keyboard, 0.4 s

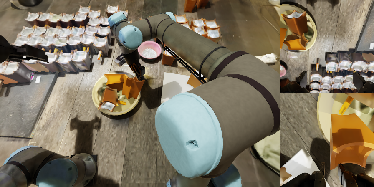R 1 612 391, 30 91 -30, -59 42 69, 29. L -366 347 292, 0 89 46, -100 1 -2, 88. Camera 770, 0 91 42, 100 0 0

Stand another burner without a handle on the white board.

R> a3 f14 s6 x1
